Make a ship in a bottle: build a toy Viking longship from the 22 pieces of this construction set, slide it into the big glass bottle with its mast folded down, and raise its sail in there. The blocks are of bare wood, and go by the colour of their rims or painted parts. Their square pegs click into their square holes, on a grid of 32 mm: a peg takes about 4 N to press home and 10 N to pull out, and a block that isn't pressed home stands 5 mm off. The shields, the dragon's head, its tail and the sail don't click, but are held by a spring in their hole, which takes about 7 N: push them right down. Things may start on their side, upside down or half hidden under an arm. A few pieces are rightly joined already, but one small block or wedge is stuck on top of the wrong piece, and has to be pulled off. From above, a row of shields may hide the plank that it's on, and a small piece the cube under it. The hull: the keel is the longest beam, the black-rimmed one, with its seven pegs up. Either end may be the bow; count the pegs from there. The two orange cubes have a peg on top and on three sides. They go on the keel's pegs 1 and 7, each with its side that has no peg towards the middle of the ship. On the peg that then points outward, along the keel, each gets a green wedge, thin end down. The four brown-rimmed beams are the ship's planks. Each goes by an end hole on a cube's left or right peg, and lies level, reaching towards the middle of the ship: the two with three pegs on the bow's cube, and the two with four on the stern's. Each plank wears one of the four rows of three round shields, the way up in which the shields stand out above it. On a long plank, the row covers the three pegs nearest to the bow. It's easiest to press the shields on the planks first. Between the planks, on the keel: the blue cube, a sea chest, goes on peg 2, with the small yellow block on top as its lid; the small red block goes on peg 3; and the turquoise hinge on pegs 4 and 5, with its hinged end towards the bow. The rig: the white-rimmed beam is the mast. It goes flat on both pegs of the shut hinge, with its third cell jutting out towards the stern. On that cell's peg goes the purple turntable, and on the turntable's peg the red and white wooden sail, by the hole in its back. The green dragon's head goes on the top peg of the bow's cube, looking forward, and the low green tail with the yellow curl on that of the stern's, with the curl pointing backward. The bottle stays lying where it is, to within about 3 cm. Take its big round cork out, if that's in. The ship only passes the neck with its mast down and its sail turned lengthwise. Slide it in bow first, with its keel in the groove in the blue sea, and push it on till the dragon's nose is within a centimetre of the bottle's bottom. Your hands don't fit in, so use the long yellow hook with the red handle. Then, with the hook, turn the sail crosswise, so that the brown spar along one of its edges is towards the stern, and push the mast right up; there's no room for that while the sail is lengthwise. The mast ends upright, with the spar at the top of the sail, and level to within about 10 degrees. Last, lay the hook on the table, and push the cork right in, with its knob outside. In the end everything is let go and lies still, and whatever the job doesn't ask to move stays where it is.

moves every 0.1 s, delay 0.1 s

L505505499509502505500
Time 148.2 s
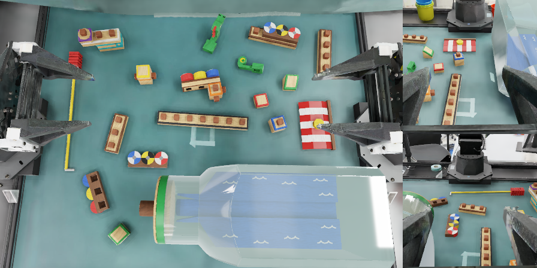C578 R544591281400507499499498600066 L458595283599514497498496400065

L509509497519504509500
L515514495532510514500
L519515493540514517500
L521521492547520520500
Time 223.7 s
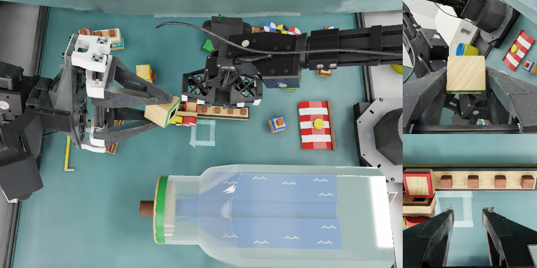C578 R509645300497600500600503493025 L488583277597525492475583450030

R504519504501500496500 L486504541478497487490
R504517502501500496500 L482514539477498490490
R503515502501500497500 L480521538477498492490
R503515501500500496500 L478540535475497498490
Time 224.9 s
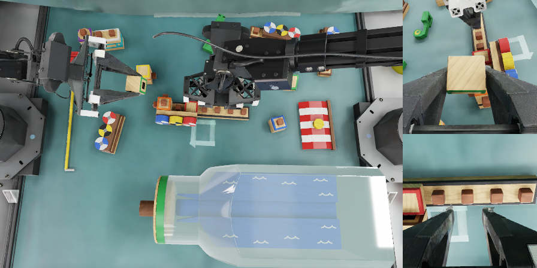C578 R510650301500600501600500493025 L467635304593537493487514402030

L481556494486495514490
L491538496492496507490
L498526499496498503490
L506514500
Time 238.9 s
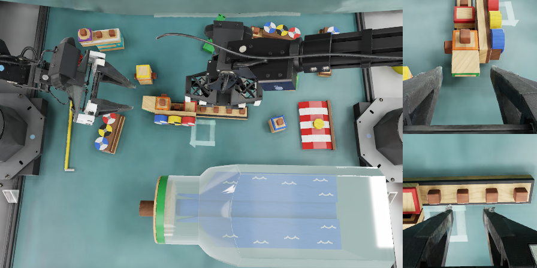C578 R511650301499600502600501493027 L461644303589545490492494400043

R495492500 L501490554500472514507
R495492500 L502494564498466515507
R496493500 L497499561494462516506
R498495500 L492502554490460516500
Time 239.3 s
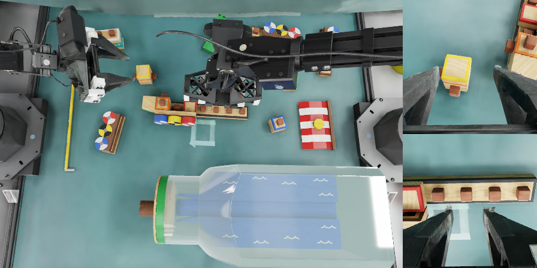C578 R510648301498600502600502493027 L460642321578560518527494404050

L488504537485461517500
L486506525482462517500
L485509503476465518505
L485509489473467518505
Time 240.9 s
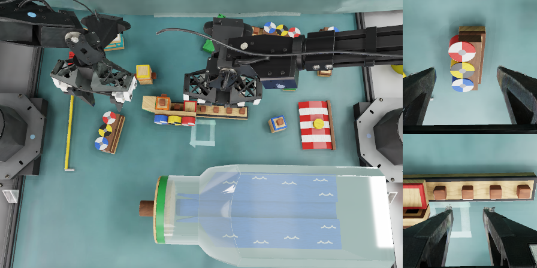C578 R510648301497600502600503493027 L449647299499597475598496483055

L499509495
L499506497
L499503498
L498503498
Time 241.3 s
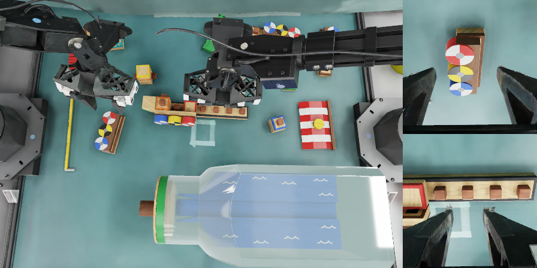C578 R510648301497600502600503493027 L449649298500597474598496483055

L498502498
L499502498
L499502499
hold
hold
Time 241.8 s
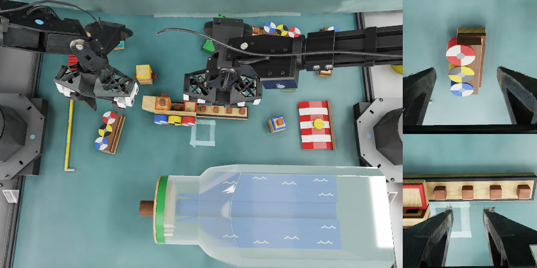C578 R510648301497600502600503493027 L449649298498596474598497482055

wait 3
L499513496
L496527493501501501500
L496529492
L497525492
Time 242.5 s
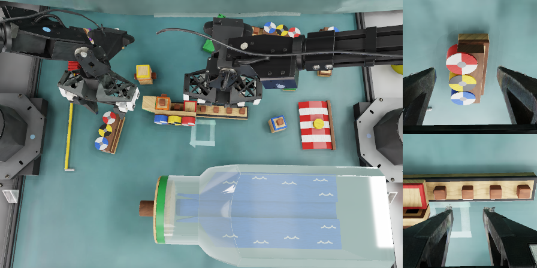C578 R510648301497600502600503493027 L448655296497597474598498481055

L498515495
L498508497
L497503498
L497501498
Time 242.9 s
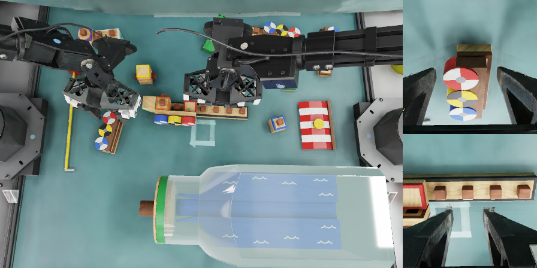C578 R510648301497600502600503493027 L448660295497597474598498481055

L498501498
L498501499
hold
hold
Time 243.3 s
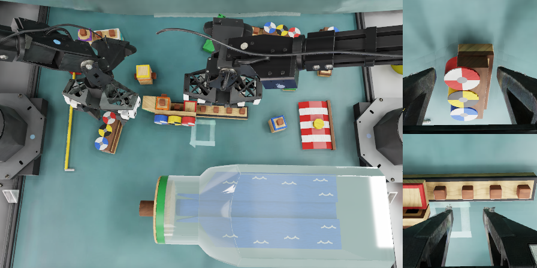C578 R510648301497600502600503493027 L448660295497597474598498481055

L500500500500500500460
L500500500500500500460
L500499500499499500460
L500499500500500500464
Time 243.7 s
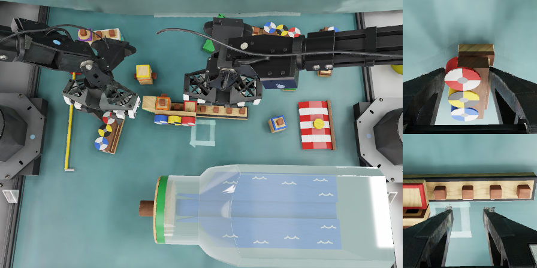C578 R510648301497600502600503493027 L447660295497596474598498481037

L500499501500500500464
L500500500500500500464
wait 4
R496493499502491502500 L501487500500499500490
R493487498503481503500 L502474500499498500490
R489476495505469505508 L509465494494482503490
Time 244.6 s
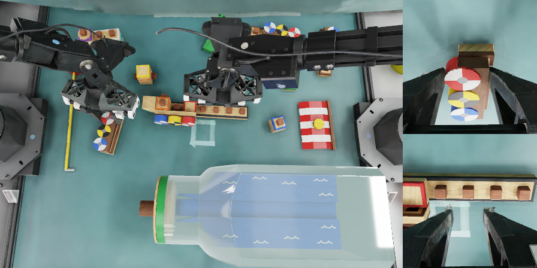C578 R509647301496600503600504499027 L447658294496596473598499481037

R486470492507462506508 L517462489488467506490
R485461490510454507510 L525467486482454511490
R483456488512448508507 L531470485478448514490
R484451487514445508510 L536473487475447517490
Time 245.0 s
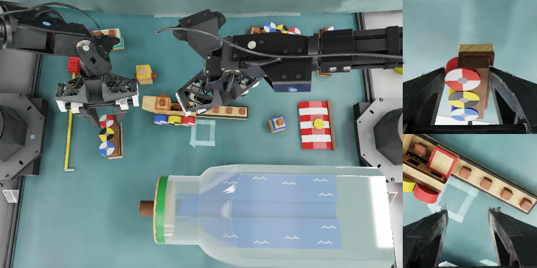C578 R504636298487599507586508550038 L451648289499590457597512523037

R485450487515445507507 L539474489472448519490
R488449486517446507500 L542471494469449521490
R489449485519447507500 L544467498467451522490
R492454486518453506500 L546462505464453523490
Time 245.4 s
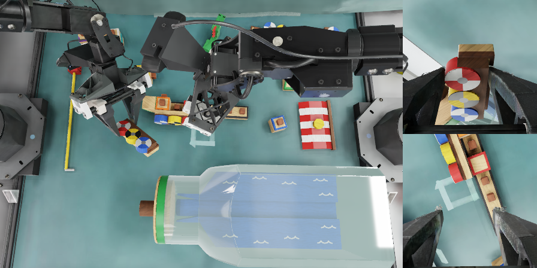C578 R500618292472596511532499595046 L462640285513573433558549565037

R494459488517459505500 L548460510462456523490
R494473493513470504500 L544460515462462520490
R493485496510479503500 L540462518464468518490
R493500501506489501500 L532467520470475514490
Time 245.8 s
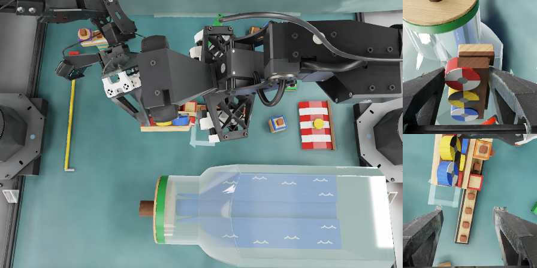C578 R499606288462592512484480597046 L476629287534547419504586551037

R493510505504496500500 L527472519475480510490
R493514506 L518480513485488505490
R494520507502501498500 L510488509493494501490
R496520506501501497500 L505491505497497499490
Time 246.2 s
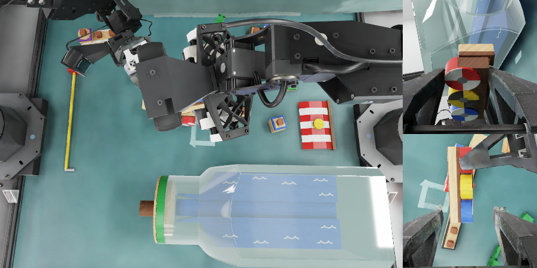C578 R497605288459590514478475594046 L483622290546532417483595527037

R498518503500501496500 L504493505498498499490
R498515503500501497500 L503493504
R499514503 L503493504
R499513503 L503495504
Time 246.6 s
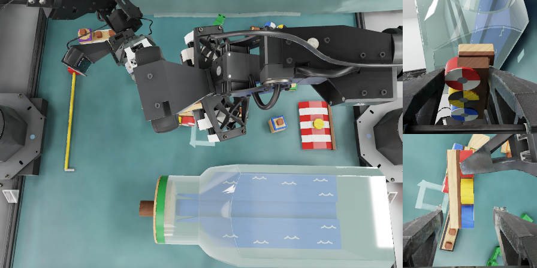C578 R496607289460590515478475594046 L484621291547531417483595526037

R499513502 L502497502
R499510503 L501499501
R500506502
R500503501
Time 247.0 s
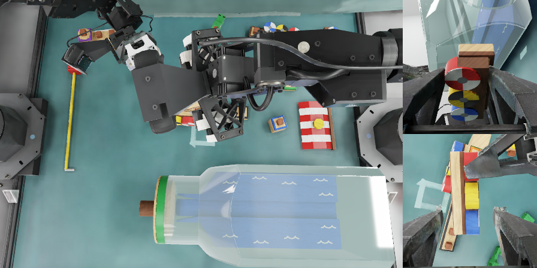C578 R496609289461591515477475594046 L484620292548530417484595525037

hold
hold
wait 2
R498507499
R497514497500499500500
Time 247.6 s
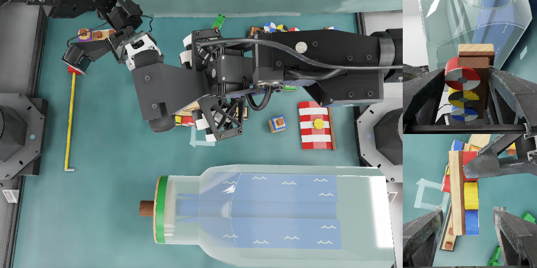C578 R496610290462591515478475594046 L484620292548530417484595525037

R493522499
R490527503
R490525504
R491521505
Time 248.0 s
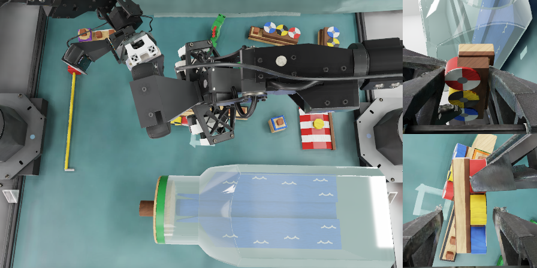C578 R493619290462591515477475594046 L484620292548530417484595525037

R494512503
R497506502
hold
hold
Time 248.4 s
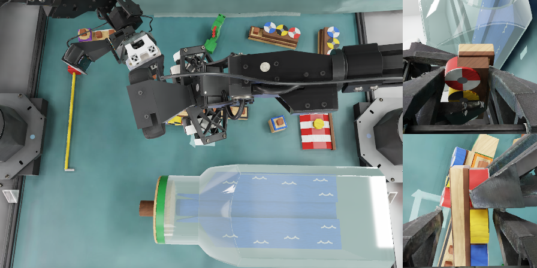C578 R492623290462591515477475594046 L484620292548530417484595525037

hold
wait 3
R500499500500500500460
R500500500500500500460
R500499500500500500468
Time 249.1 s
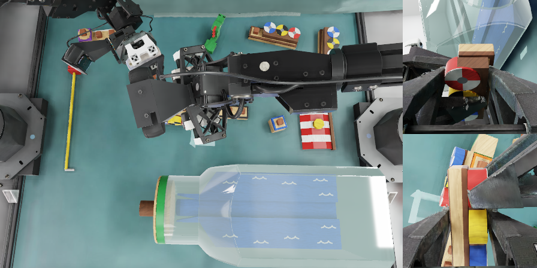C578 R492623291462591515477475594031 L484620292548530417484595525037

R500499499500500500473
R500499498500500500473
R500500499500500500473
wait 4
L500500500500500500514
L500499501500499500514
L500500500500500500512
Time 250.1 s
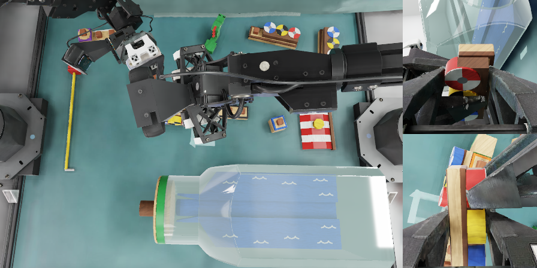C578 R492623291462591515477475594029 L484620292548530417484595525047

hold
hold
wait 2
L493497511
L487494522501500500500
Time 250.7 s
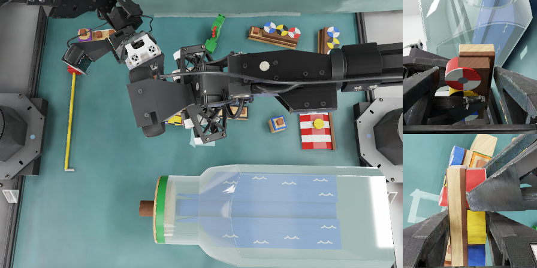C578 R492623291462591515477475594029 L484620292548530417484596525049

R505486498 L476502528515506493500
R511471495 L468512527529513486500
R509473495 L465521519540522479500
R503478495 L465528514546528477500
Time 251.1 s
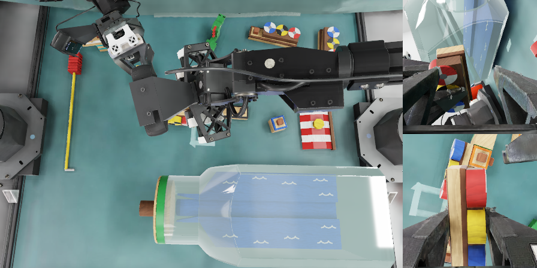C578 R494620291464592515478476594029 L476623300543542420498589546049

R500488497 L466531513547533477500
R499490498 L465531514546537479500
R499490498 L466528518544541480500
R499490498 L467525521543544482500
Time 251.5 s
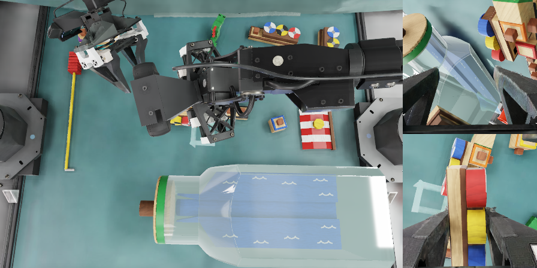C578 R495618290464592515478475594029 L464634308530575441553539576049

R499492499 L469521525541547485500
R499495499 L470518528540548487500
R499497499 L472514531538551490500
L474511534537552492500
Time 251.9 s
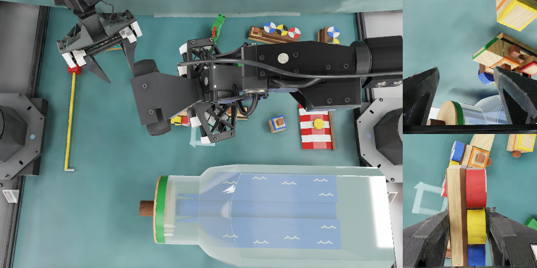C578 R494616290462591515478475594029 L455639316520591464589499546049

L477508535536555495500
L481505537535555498500
L485502537535556501500
L487499536534557503500
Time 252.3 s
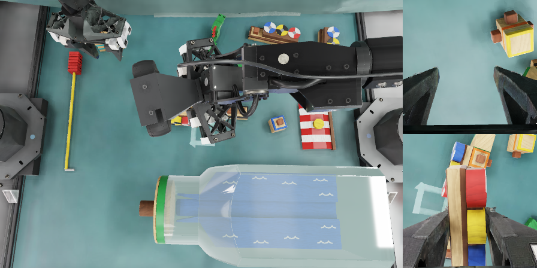C578 R494616290462591515478475594029 L449641328513599495596486477049

L492496534533557506500
L495494532532557508500
R497497508498502499490 L501492528531558511500
R493494515497505498490 L504490526531558512500
